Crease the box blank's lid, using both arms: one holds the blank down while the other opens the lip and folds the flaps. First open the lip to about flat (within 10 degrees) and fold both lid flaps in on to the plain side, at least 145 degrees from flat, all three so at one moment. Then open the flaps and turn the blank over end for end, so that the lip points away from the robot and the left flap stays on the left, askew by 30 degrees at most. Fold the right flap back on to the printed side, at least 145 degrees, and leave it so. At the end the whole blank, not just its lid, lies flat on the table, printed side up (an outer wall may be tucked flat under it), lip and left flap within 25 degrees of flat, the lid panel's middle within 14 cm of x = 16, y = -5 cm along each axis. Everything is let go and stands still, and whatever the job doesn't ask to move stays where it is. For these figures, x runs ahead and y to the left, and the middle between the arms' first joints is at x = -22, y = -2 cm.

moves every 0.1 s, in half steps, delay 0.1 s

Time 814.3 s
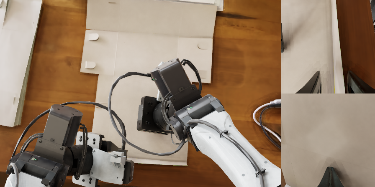C579 R503732279453588505588547491000 L493729258564576507490518402031

R497462488494500499500 L500508498502500500470
R497438490494500499500 L499510494500500500490
R495412493 L498508496
R509392509500500496500 L499508494
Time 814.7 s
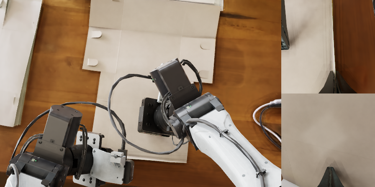C579 R504731277456590501589544489000 L493730259565576509491519402002

R524382519503500492500 L501508494
R538390520503500488500 L501508494
R553410514504500484500 L498508496
R559422508504500480500 L496506496
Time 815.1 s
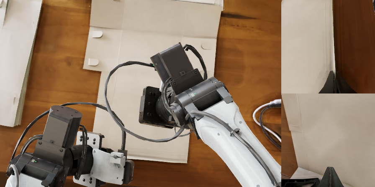C579 R507718280461592502591539488000 L493730259565575509491520403002

R560426506508498481500 L496506496
R557424512510498481500 L496508496
R541434508511498489500 L496508496
R539438512511498491500 L496506496
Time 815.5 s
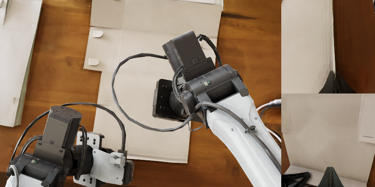C579 R515712282471596502595529488000 L493730259566575509491521403002

R537444510511498491500 L496506496
R537442516513498491500 L496506496
R531442515515498494500 L496506496
R525444513513498495500 L496506496
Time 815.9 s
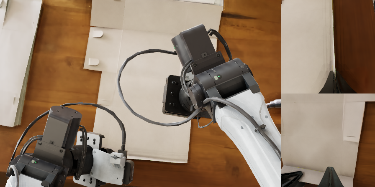C579 R521709283477597503597523488000 L493730259566575510491521403002

R521446512512498497500 L496506496
R519448514514500498500 L496506496
R517450512514500499500 L496506496
R517450512512500499500 L496506496
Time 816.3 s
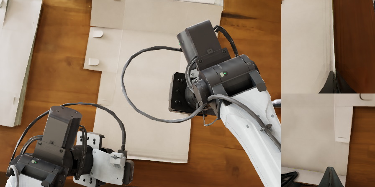C579 R524707284481598504597519488000 L493730259566575510491521403002

R515448514514498499500 L496506496
R511450513514498501500 L496506496
R505456509512498503500 L496506496
R503458508512500503500 L496506496
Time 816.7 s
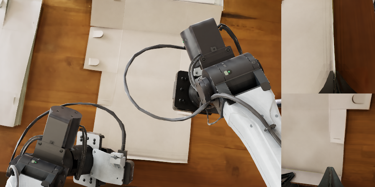C579 R526706284484599505598517489000 L493730259566575510491521403002

R501458508512500505500 L496506496
R499458510512500505500 L496506496
R499458510512500505500 L496506496
R499462508512500505500 L496506496
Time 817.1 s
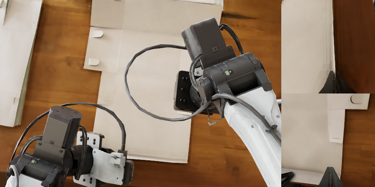C579 R527704285484599506598517489000 L493730259566575510491521403002

R500476504508500505500 L496506496
R500492500 L496506496
L496506496
R498504500 L496506496
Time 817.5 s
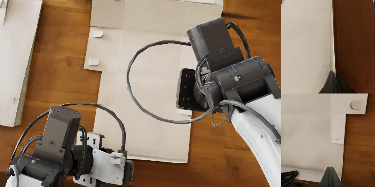C579 R527700285482598511598519490000 L493730259566575510491521403002

R498504500 L496506496
R498506500 L496506496
R498506500 L494506495
R498504500 L496506496
R498506498 L496506496
R498506498 L496506496
R498506498 L496506496
R498506498 L496506496
R498504498 L496506496
R500504498 L496506496
R500504498 L496506496
R500504500 L496506496
R500504500 L496506496
L496506496
L496506496
L496506496
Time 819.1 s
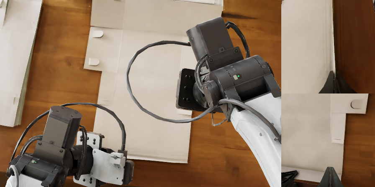C579 R527700285482598510598519489000 L493730259566575510491521403002

L496506496
R527496515500494498500 L507492487498494504498
R551494528500490496500 L520478478498490504498
R572488542502486496500 L529466473496486504498
R578484544504482496500 L528456483496482502498
R574482542504478496500 L521456488494478503498
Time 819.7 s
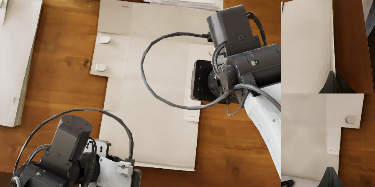C579 R535700290483598510598518491000 L497726255566575511490522403002

R570482540504476496500 L517456492494478503498
R570484540504474498500 L521448496496478502498
R572484538502474498500 L522440502498478502498
R572486538502474498500 L524438503498480500498
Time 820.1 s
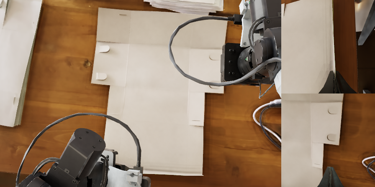C579 R548698298484598510599516498000 L500721251564576512495520402002

R572486538502474496500 L522436502498480500498
R571486536502474496500 L520436500498480500498
R571486534502474498500 L520432502500480500498
R546488519500480498500 L522422500500480500498
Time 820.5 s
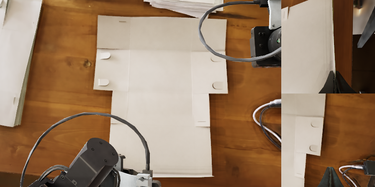C579 R560697305485598511599514508000 L504714248563576515500519402002

R522494504500486500500 L525414497502478500498
R501496494498490502500 L525406497502480500498
R494494495500492502500 L520406498502478498498
R494494497 L514406501500478500498
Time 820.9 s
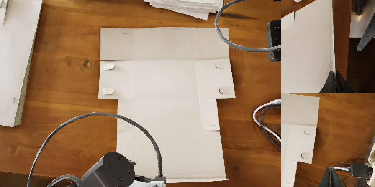C579 R566696307485598510598514512000 L509703246562576517503520402002

R494494499 L512410501500478500498
R496494502 L510410501500482500498
R496494502 L506412503500484500498
R498496502 L504410502500484500498
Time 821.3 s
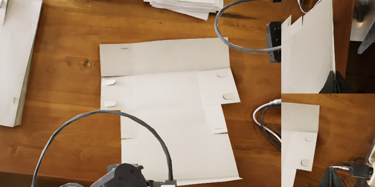C579 R565696307484598509598514514000 L512690245561576521508520402002

L504410502502486500498
L502404502502488500498
L498406504502488500498
L493410505502490500498
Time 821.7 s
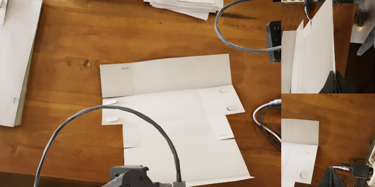C579 R565696307484598509598515515000 L514677244561576522511520403002

L492424503502492500498
L492450501500492502498
L492458501500494500498
L492458501502494500498
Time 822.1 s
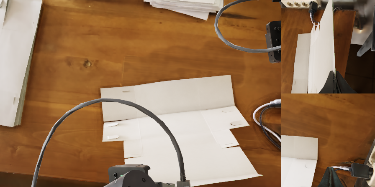C579 R565696307484598509598515515000 L515668244560577523512519403002

L493450505502494498498
L495450506504494496498
L497456506504494496498
L495460506504494496498
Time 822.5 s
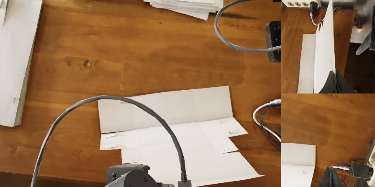C579 R565696307484598509598515515000 L514664244559578523512519403002

L497460506504494496498
L497458506505494494498
L499462506505494494498
L499468506505494494498
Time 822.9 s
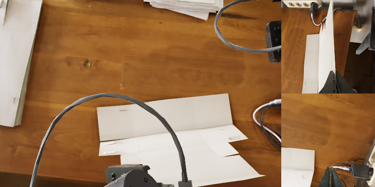C579 R565696307484598509598515515000 L514661244558578523513519403002

L499472506503494494498
L499474506505494494498
L499474506505494494498
L499478506505496494498
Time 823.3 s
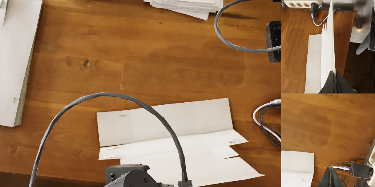C579 R565696307484598509598515515000 L514660244559578523513519403002

L500486504
L500492502
L500494500
L500496500
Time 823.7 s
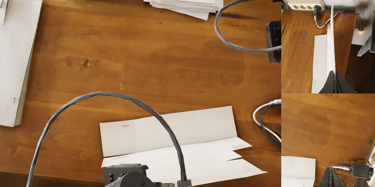C579 R565696307484598509598515515000 L514658245559576525515520403002

hold
hold
hold
R496508504496500504500 L496502522
R491516507493500507500 L491506543
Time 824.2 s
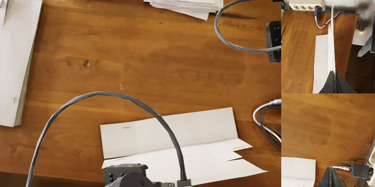C579 R565696307484598509598515515000 L514658245560576525515520403002

R489524513491498509500 L489510565
R484534514487498513500 L494514576
R485540512485498512500 L500514576500510498498
R483540510484498514500 L504510575500514496498
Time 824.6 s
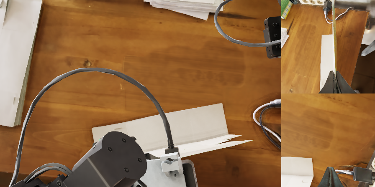C579 R564698309481598508597518515000 L510659256557577529521520404002

R483536508484498514500 L504514573500516498498
R483534508484496514500 L502516573498516498498
R483534506484496514500 L502522573498516500498
R483536506482496516500 L500524572498514500498
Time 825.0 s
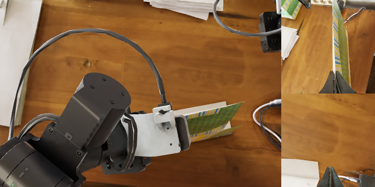C579 R562702312475597503596524514000 L508660270558576529521521405002

R483536504482496516500 L500526572496514498498
R483536504482496514500 L498528574496514498498
R486530497485496512500 L500524552496514498498
R491520491489496509500 L500526552496512498498
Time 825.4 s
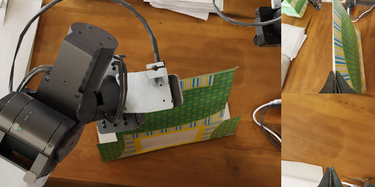C579 R560706314469595498594531514000 L507663284558577529520521404002

R495514489491498507500 L500528556494512497498
R497512492493498505500 L497532564492510497498
R497512492492498503500 L495540570490510497498
R499512490492498503500 L495546566488510495498
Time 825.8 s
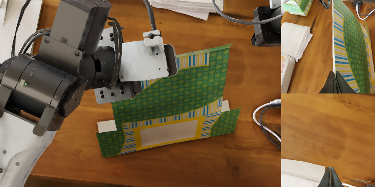C579 R559707314467594496593533514000 L506667294558577527519519404002

R499512492494498503500 L495548566487510495498
R500510496 L497540548487508495498
R500506498 L497544546485508492498
R500504498 L495548544483508492498
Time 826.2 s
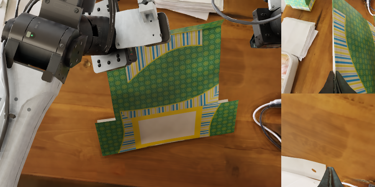C579 R558708313466594494593534514000 L504673306558578523519515403002

L494556554481508492498
L496552542483508492498
L496560536477508491498
L497562532475508491498
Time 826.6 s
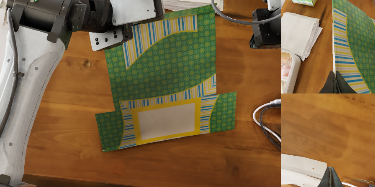C579 R558708313466594493593535514000 L503680316559579519519509402002

L496570540471508491498
L496560522473506491498
L497570510469506491498
L498574500465506490498
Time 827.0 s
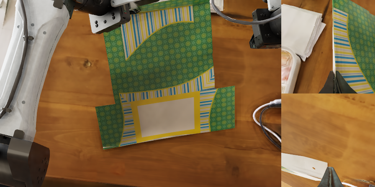C579 R558708313466594493593535514000 L502689324560579511518500402002

L500570502467506488498
L499586492463504488498
L498594480459504488498
L501578474463504488498
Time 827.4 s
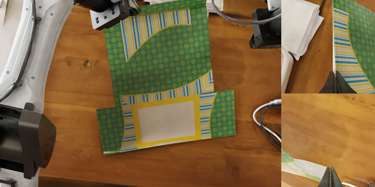C579 R558708313466594493593535514000 L502700327561579502517489402002

R482524502497500508500 L503574468465504488498
R461546504496500516500 L504570462465502488498
R449564509496502522500 L502568458467502488498
R459550512500502516500 L502558464471502489498
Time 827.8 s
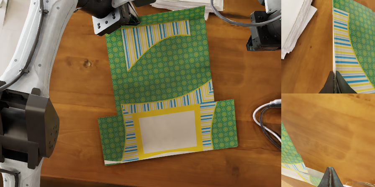C579 R556712312462592491591539513000 L502709324563577493517478404002

R458542516503502512500 L501554468475502489498
R460530516507502511500 L501548470479500490498
R460530514505502509500 L501546468479500490498
R465528510503502506500 L501540472481500492498
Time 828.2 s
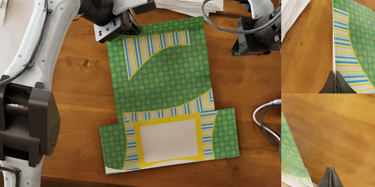C579 R551720312456589489588545513000 L502715321564576487516471406002

R470518513505504507500 L502526478485500490498
R477516510504504504500 L502522480485500490498
R481514508 L502520478485500492498
R481512508 L500518478485500492498
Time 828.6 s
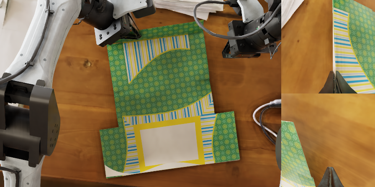C579 R547723312454588489587547513000 L503717321564576486516469406002

R479512506 L500518478485500492498
R483510506 L500518478485500492498
R485508506 L500516478485500492498
R487508507 L500514482487500493498
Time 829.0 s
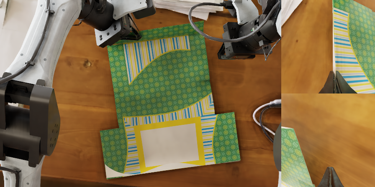C579 R545725312454588490587547513000 L503718320565575485516468407002

R489506505 L499510488490500495498
R491502505 L497510490492500497498
R491498505 L499506492
R493498505 L498502496
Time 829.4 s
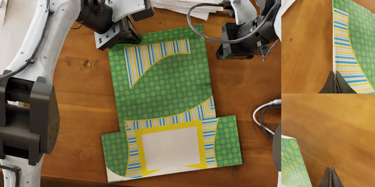C579 R545726313454588490587547513000 L503719319567572482515464408002

R494498503
R494498503
R496498502
hold
